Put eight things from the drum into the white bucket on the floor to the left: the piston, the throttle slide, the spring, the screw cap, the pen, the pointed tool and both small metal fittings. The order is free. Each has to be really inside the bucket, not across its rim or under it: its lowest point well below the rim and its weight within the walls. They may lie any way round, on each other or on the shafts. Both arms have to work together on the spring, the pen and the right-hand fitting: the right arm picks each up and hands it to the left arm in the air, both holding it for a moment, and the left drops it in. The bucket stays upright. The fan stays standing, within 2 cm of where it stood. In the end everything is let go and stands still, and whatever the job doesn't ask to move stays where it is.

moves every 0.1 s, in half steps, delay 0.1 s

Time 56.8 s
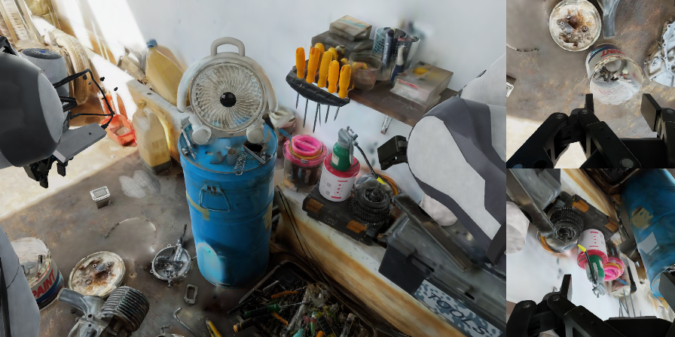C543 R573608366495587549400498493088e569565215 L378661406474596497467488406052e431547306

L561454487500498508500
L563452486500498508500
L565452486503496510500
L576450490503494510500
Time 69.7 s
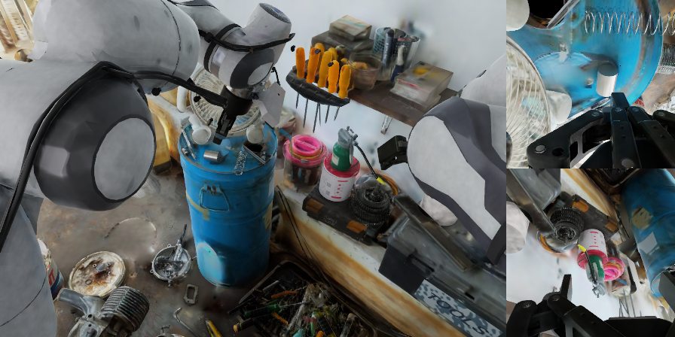C543 R573608366495587549400498493088e569565215 L480637419464593510483504402001e455548307

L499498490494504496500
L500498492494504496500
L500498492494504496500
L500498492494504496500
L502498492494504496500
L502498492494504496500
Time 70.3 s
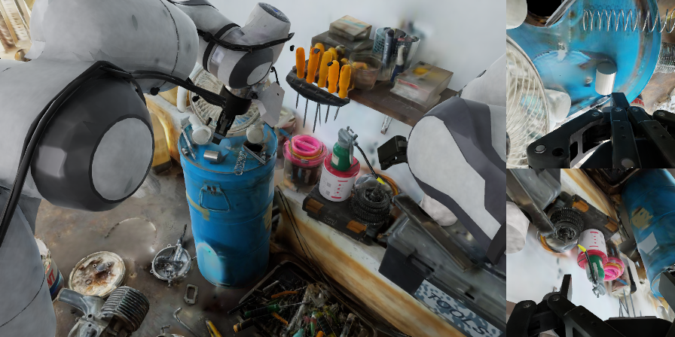C543 R573608366495587549400498493088e569565215 L479637419464593510482504402001e455548307

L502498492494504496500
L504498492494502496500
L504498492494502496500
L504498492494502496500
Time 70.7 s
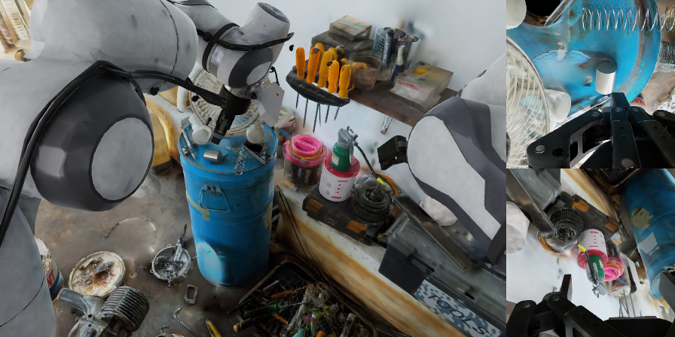C543 R573608366495587549400498493088e569565215 L479637419464593510482503402001e454548307

L498506494498504502520
L494514498500506508520
L490520501503508514539
L490524507507508518528
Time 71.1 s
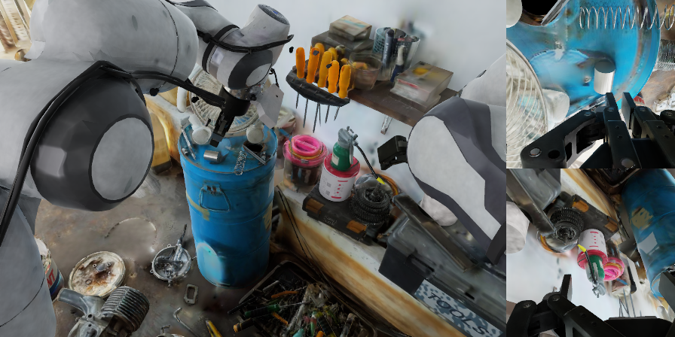C543 R573608366495587549400498493088e569565215 L478638419462592510480502402021e455548307

L492538508507506514524
L495548510507504510517
L495542512504502506506
L497544514
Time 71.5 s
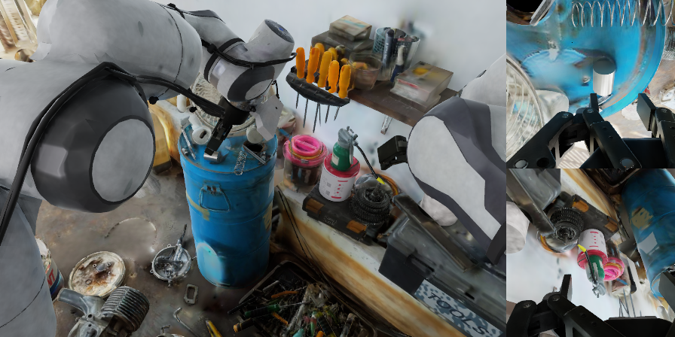C543 R573608366495587549400498493088e569565215 L476643419457589513477503403045e455548307

L499542514
L501542516
L503536514
L505532514
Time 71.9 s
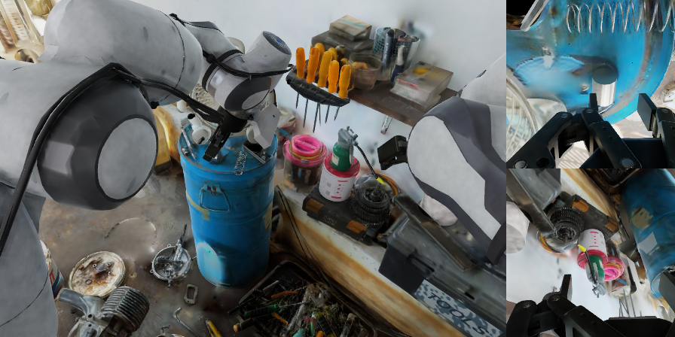C543 R573608366495587549400498493088e569565215 L475648419457589513477503403045e455549308

L505528514
L505528514
L505526514
L505526512
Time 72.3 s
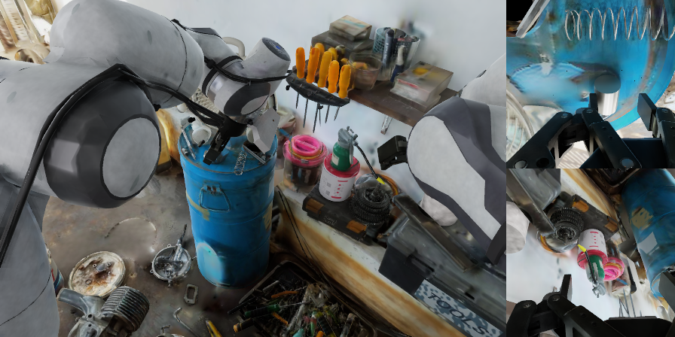C543 R573608366495587549400498493088e569565215 L475650419457589513477503403045e455549309

L505526512
L505522512
L505518514
L505514514
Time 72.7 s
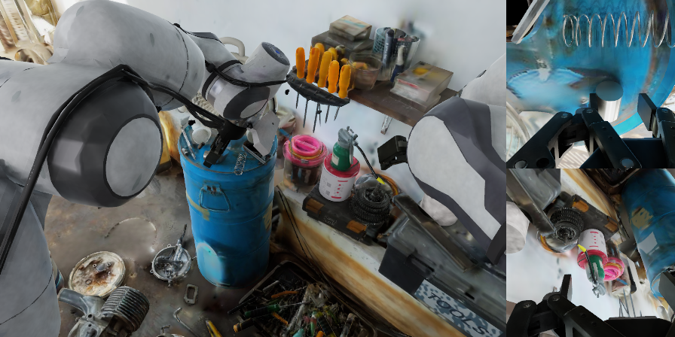C543 R573608366495587549400498493088e569565215 L475652419457589513477503403045e456550309

L505512514
L505510514
L507510514
L507510512
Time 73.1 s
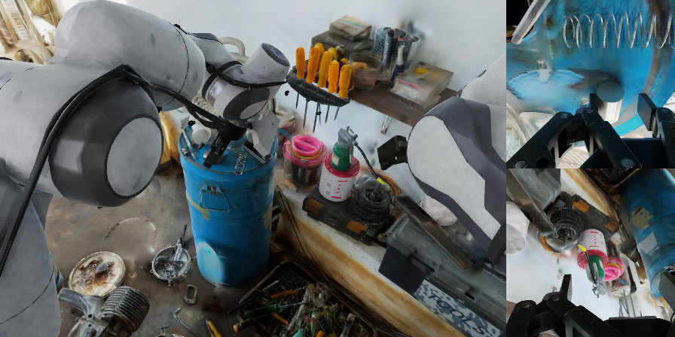C543 R573608366495587549400498493088e569565215 L475653419457589514477504403045e456550310

L507508510
L505502510
L505500510
L505500510
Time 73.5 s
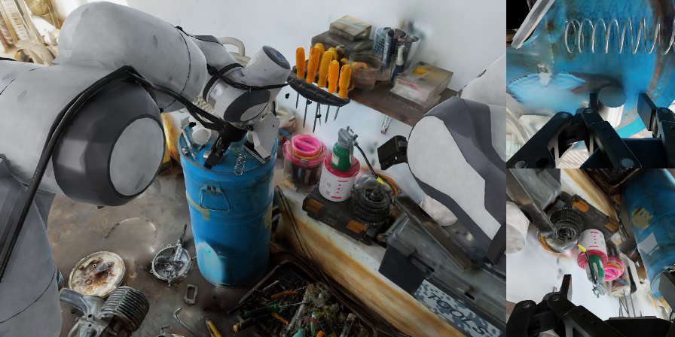C543 R573608366495587549400498493088e569565215 L475653420456589514477504403045e456550310

L505500510
L504500508
L504500508
L502500508
L502500506
L502500506
L502500504
L502500504
L502500504
L502500504
L502500504
L500502504
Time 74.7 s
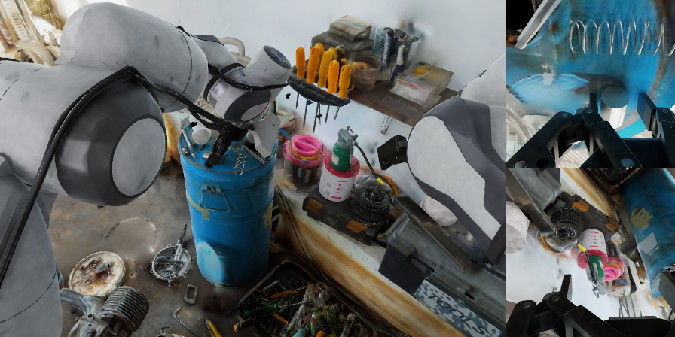C543 R573608366495587549400498493088e569565215 L475653420456589514477504403045e456550310

hold
hold
hold
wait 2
L500502498500500500460
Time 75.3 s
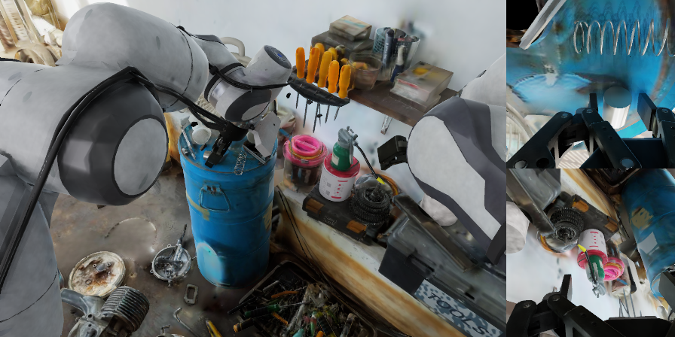C543 R573608366495587549400498493088e569565215 L475653421456589515477505403045e456551311

L500502498500500500460
L500502498500500500460
L498498496498500500470
L498498494498500500475
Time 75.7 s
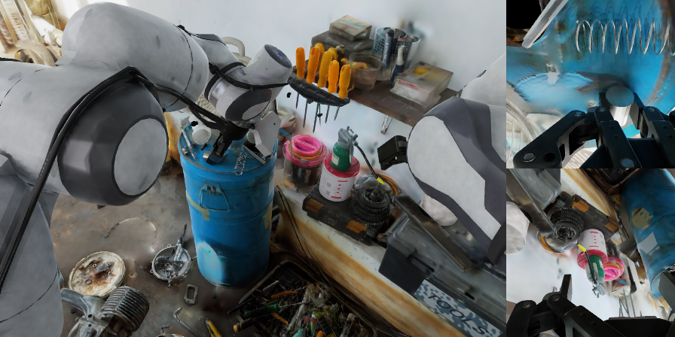C543 R573608366495587549400498493088e569565215 L476653421456589515477505403026e456551311

L498498494498500500475
L498498494498500500475
L498498494
L498498494
L498498494
L500498496
L500484496
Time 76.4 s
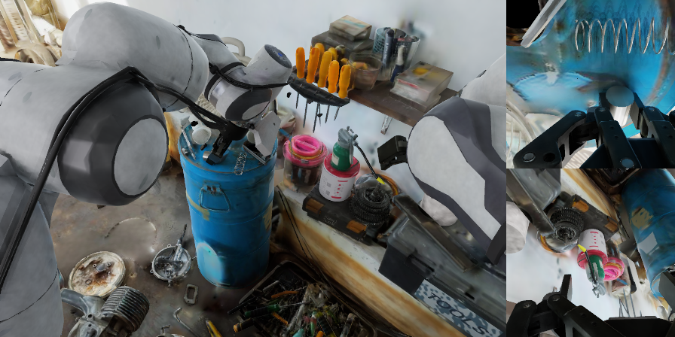C543 R573608366495587549400498493088e569565215 L475653421456589514477505403026e456551311

L500470496
L502446498
L502424498
L479410491
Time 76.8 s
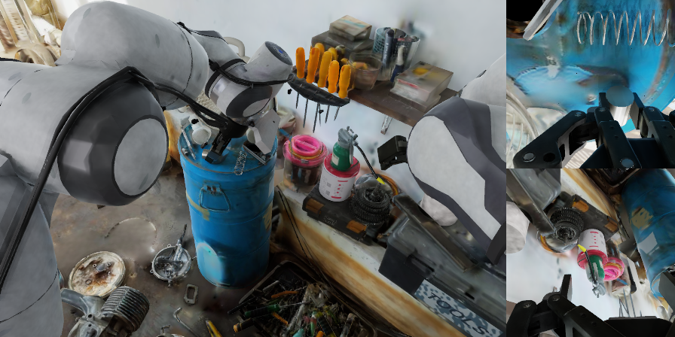C543 R573608366495587549400498493088e569565215 L475648422455588514478505402026e456550309

L455404484
L459428482
L471454482498502494490
L489480481498502494490
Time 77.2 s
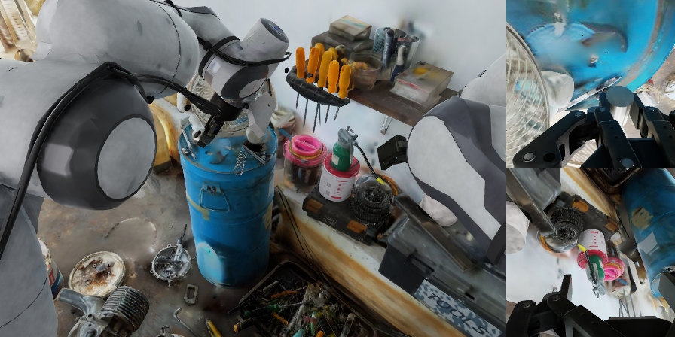C543 R573608366495587549400498493088e569565215 L469638422453587515478506403026e455548307

L499496478496502494490
L503500480496504494490
L503498480496504492490
L503496482496504492490
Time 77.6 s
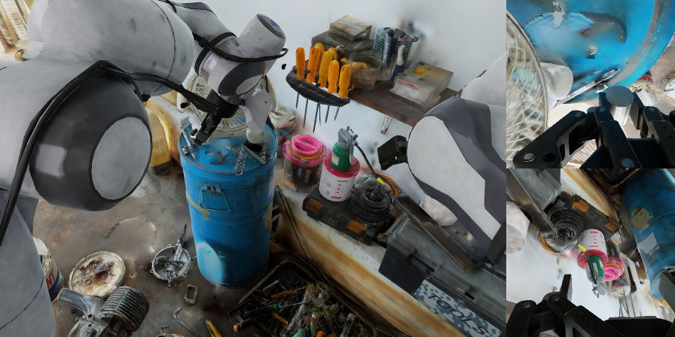C543 R573608366495587549400498493088e569565215 L469638422453587515479505402026e454547306

L503496482496504492490
L503496482496504492490
L503496482496504492490
L503496482496504492490
L503494484498502494490
L501494488
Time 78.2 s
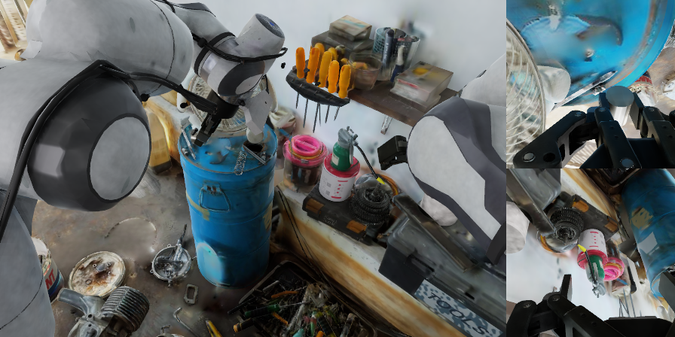C543 R573608366495587549400498493088e569565215 L469638421455588514478504403026e454547306

L502496494
L504500496
L504502498
L504502500
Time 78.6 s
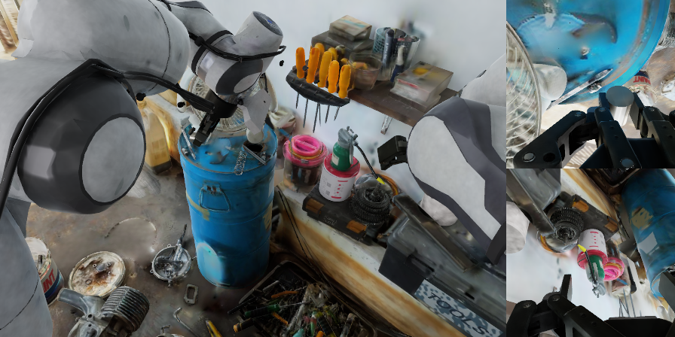C543 R573608366495587549400498493088e569565215 L469637420455588514478504403026e453546304

L506502500
L506500502
L506500502
L506500502
L506500502
L506500502
L504500502
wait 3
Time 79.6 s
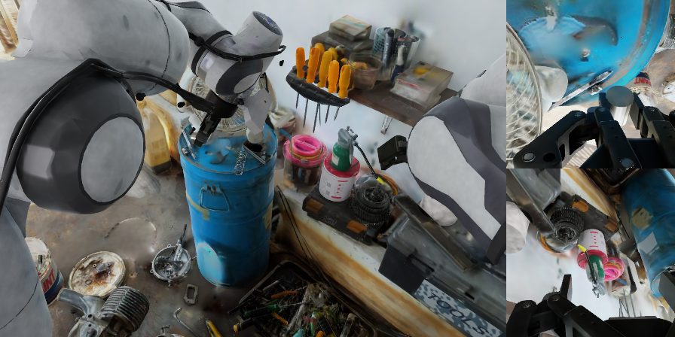C543 R573608366495587549400498493088e569565215 L469637420456589514478504403026e453546304

hold
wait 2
L472510498500502498490
L444520495
L424526494502504498490
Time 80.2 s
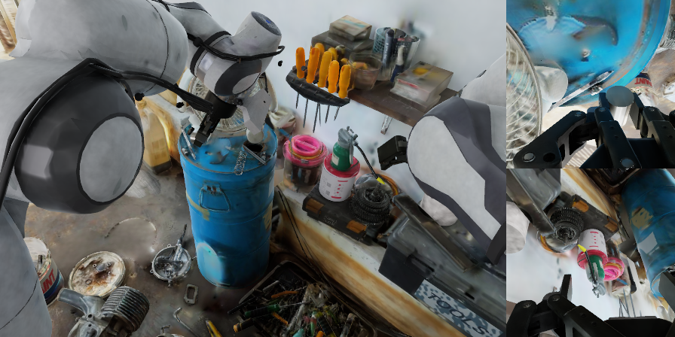C543 R573608366495587549400498493088e569565215 L467638420457589514477505403026e452546304

L407528493504504498490
L403528491504504498490
L403526489504504498490
L425518490
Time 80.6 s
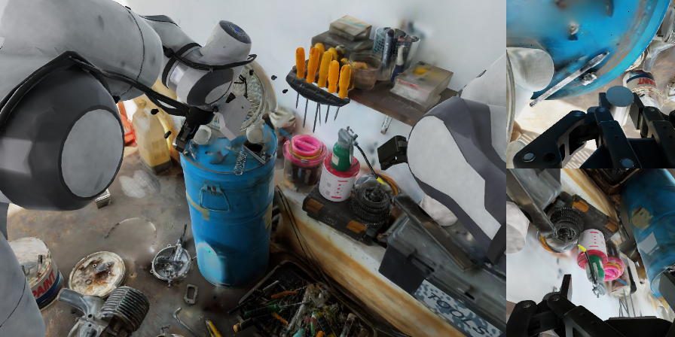C543 R573608366495587549400498493088e569565215 L454643420460590516476506403026e448544301

L427518492504506502490
L426520494506506502490
L414524495506508502490
L424518496504506504490
